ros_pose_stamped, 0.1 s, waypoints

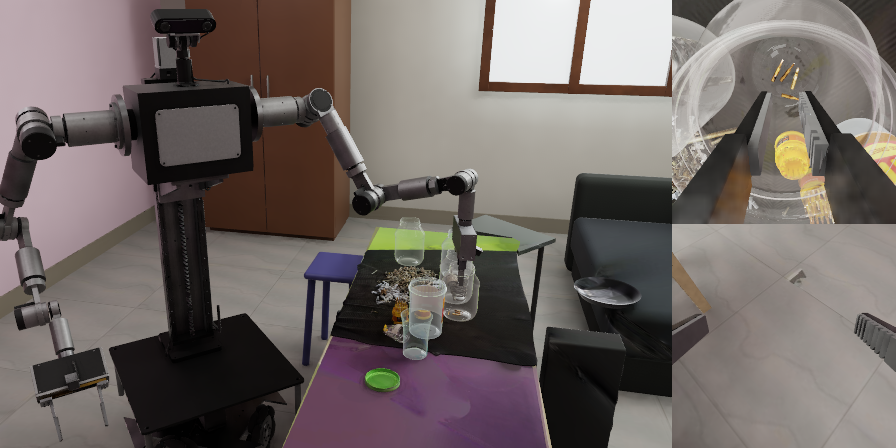R 393 -394 -48, 77 2 -64, 1 -100 -1, 92. L 476 648 115, 0 0 -100, 84 -55 0, 17. Base. Camera 1653 -445 860, -82 47 -34, 50 87 0
right_pose: {position: {x: 0.3931, y: -0.3943, z: -0.0479}, orientation: {x: -0.904, y: -0.001, z: -0.427, w: 0.009}}
right_gripper: {position: 0.0920}
left_pose: {position: {x: 0.4760, y: 0.6481, z: 0.1154}, orientation: {x: -0.879, y: -0.477, z: -0.001, w: 0.000}}
left_gripper: {position: 0.0170}
base: {forward: 0.0000, left: 0.0000, turn_left: 0.000}

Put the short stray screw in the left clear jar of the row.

right_pose: {position: {x: 0.3930, y: -0.3943, z: -0.0479}, orientation: {x: -0.904, y: -0.002, z: -0.428, w: 0.010}}
left_pose: {position: {x: 0.4764, y: 0.6487, z: 0.1518}, orientation: {x: -0.877, y: -0.480, z: -0.003, w: 0.001}}
left_gripper: {position: 0.0175}
base: {forward: -0.0001, left: -0.0001, turn_left: 0.000}
